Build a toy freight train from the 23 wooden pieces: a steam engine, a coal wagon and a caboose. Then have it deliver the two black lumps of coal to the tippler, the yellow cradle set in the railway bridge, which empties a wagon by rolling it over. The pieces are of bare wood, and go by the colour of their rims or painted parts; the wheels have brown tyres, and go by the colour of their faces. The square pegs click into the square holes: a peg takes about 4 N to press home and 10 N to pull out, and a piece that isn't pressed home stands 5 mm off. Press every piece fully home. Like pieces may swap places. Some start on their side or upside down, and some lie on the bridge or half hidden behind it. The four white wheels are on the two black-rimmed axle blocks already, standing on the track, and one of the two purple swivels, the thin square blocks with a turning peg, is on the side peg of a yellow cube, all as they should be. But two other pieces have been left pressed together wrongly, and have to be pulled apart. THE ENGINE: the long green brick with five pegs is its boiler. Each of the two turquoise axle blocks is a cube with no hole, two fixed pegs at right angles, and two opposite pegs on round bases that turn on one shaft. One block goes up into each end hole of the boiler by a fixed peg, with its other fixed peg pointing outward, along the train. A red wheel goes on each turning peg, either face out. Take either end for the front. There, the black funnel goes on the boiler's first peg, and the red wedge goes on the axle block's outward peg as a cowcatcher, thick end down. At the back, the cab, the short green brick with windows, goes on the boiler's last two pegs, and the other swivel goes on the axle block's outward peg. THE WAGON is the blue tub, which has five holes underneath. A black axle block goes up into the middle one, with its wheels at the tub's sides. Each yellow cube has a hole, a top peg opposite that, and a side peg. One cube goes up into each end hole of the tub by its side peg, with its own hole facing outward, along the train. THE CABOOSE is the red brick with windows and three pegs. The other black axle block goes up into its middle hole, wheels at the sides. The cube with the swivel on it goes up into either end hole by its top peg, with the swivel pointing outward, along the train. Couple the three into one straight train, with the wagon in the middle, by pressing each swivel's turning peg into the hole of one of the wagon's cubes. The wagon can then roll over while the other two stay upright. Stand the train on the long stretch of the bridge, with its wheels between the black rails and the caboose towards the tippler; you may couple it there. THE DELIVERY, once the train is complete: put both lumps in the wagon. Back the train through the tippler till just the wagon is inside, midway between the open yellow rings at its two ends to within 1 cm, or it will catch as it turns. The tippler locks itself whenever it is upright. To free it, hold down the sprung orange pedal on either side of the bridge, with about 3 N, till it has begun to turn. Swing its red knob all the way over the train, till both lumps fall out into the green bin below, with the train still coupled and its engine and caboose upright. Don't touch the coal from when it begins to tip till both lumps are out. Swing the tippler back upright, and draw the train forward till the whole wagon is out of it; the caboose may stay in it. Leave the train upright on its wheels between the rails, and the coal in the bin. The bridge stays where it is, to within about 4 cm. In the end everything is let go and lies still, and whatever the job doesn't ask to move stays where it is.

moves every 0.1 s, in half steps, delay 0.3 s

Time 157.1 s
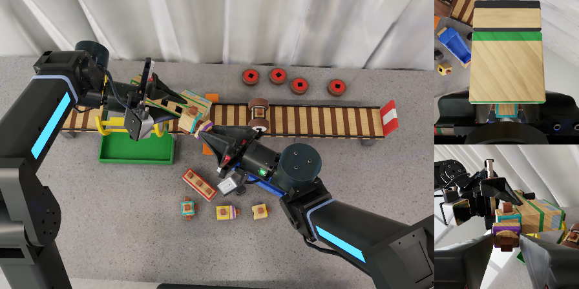C571 R491641307415509551545564562031 L482645319593538500532422553031

R514498517503508500490 L502502493
R511496517504508499490 L499504496
R509496521504508499490 L499504496
R507496520504500499490 L499502496
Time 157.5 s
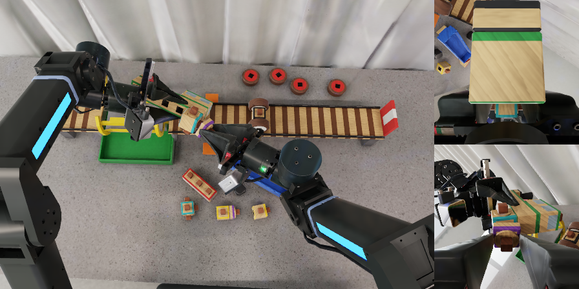C571 R491642308415511551545565561031 L482645319593537500531422554031

R504496520505490496490
R501496517505478493490 L502500499
R500498513505468493490
R496498508503472495490 L506500498
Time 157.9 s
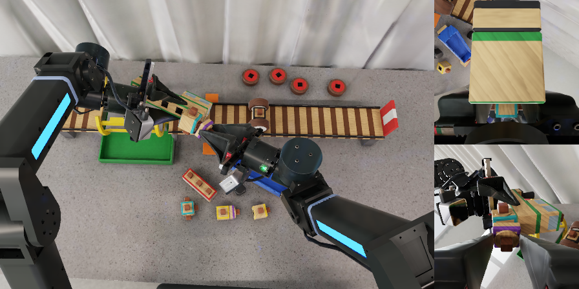C571 R491642307413511549543565562031 L482645319593537500531422554031

R493498504503480497490 L507500499
R489496509508490494490 L512500495500502500490
R488496510511494488490 L516500494500504500490
R489494509509502492490 L520500493499506498490
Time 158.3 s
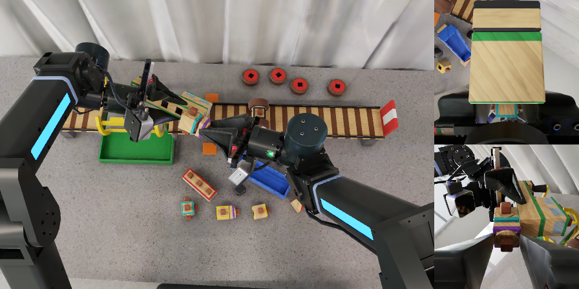C571 R491642308405513529530564571031 L482645319593537499531422554031

R489492506509508498490 L525498490499506498490
R489492506508512501490 L528500487497506497490
R487492506502508509490 L533500486496508498490
R485490507497502518490 L536496483495508497490
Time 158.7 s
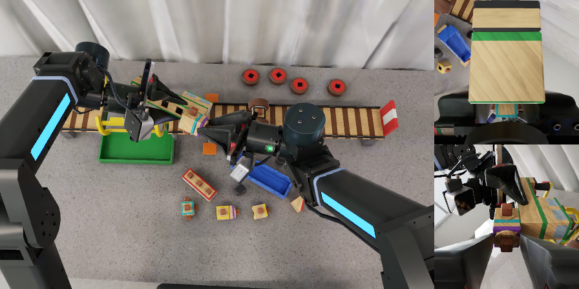C571 R490641308405516526530562573031 L482645319593537499532422554031

R486488509499494514490 L536496483495508497490
R488486507504490507490 L536492483496508493490
R488482505507496499490 L537490482495508491490
R487482503511502494490 L537490482498508491490
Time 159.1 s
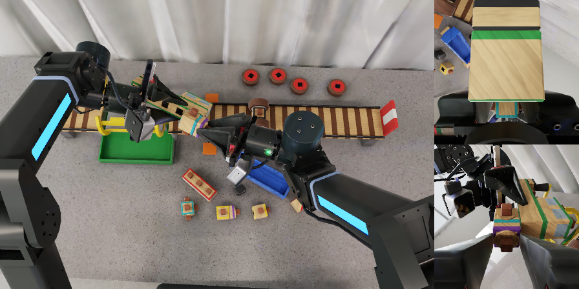C571 R489642308405513528530564571031 L482646319592539499534423554031

R488484505512504495490 L537490482498510491490
R487486506512504498490 L536492483498510491490
R487486506510502500490 L536492483496508493490
R487486506508502501490 L534494482495508494490
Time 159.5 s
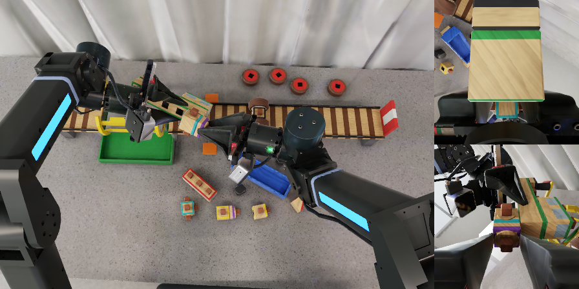C571 R490642308404513525527565571031 L482646319592540499533423555031

R487486506508502501490 L536494483495508494490
R487486506508502501490 L536492483496508493490
R487486506508502501490 L534492482496508493490
R487486506508502501490 L536492483496508493490
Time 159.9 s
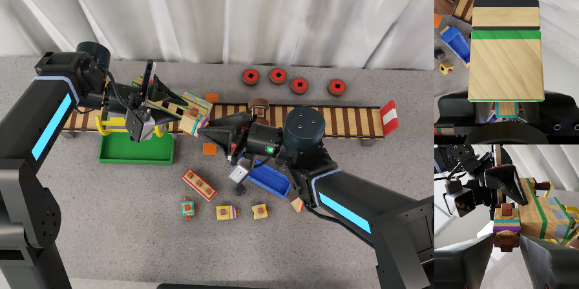C571 R490642308404513526528564571031 L482646319592539499533423554031

R487486506508502501490 L536492483496508493490
R487486506508502501490 L536492483496508493490
R491490505509502498490 L524494488498506494490
R494492502508502494490 L515496493497504497490
R497496503508502491490 L511498494499502498490
R500498503506502492490 L506500498
R501502504506502492490 L500502503503500500490
R503504503505502493490 L495504507
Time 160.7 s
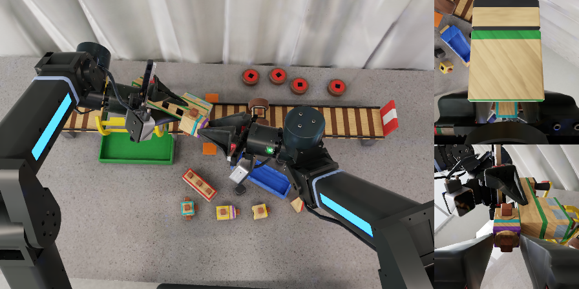C571 R490642308405515526530563571031 L482646318592539499533423555031

R501506504503502495490 L495506507
R501506504500502503490 L492506506501498504490
R501506504493500511490 L489506509502496506490
R504506505490500516490 L488506510502496506490
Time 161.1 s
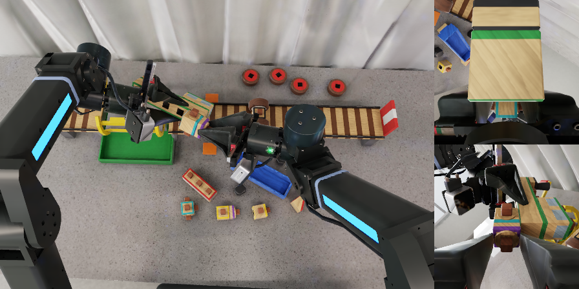C571 R490642307405517526531561572031 L483645318593537499532422554031

R504502505488498520490 L488502510504496505490
R504500502495500507490 L488500510
R504498502504502492490 L491498510
R505500503504502489490 L492498512
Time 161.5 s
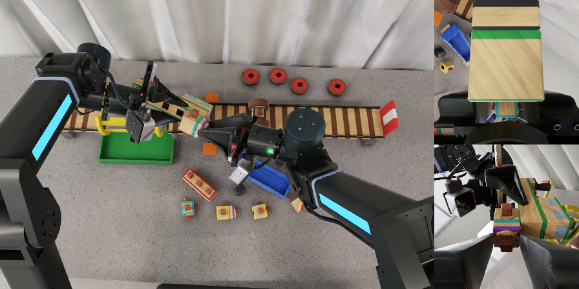C571 R490643307404512525527566570031 L482646318592540499534424555031

R504502505503502495490 L489500512506498501490
R504504505 L487502513
R504502505 L491500510
R503504503 L492502509
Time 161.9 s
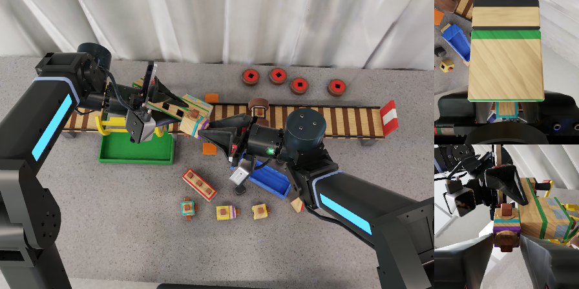C571 R490642307404513525528565571031 L482646318592540499534424555031

R504504502 L492502506
R504504502 L492504506
R503504500 L492504506
R503504500 L494502505
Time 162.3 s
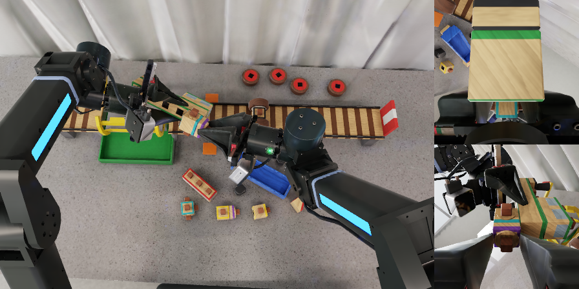C571 R490642308404513526528564571031 L482645318592540499534423554031

R503502500 L493502504
L493502504
R501502502 L498502501
R500502500 L502500499500500500490
R500500500500500500514
R500500500500500500511
R500500500500500500509
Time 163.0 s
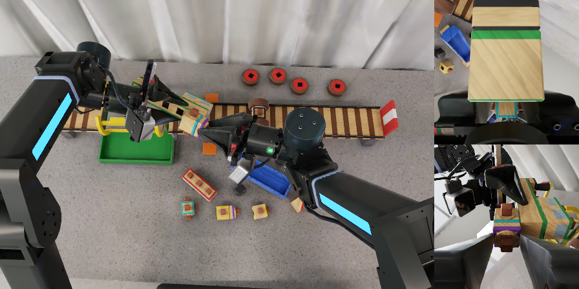C571 R490642308405513526529564571031 L482646318592539499533423555031

R495500497 L511496494
R493500495 L515494493496502495490
R495500497 L511494494
L505494496
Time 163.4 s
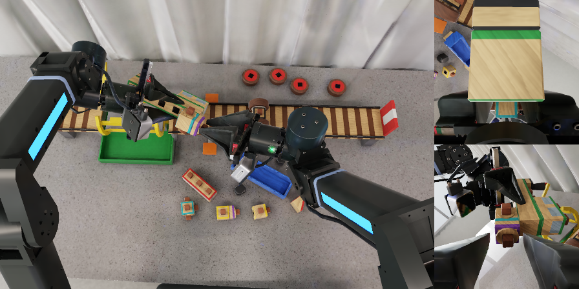C571 R491642309405514527530564571041 L480646320591541501534423553031

L503496497
R519498495 L503496497
R542496491
R555494494496504501500
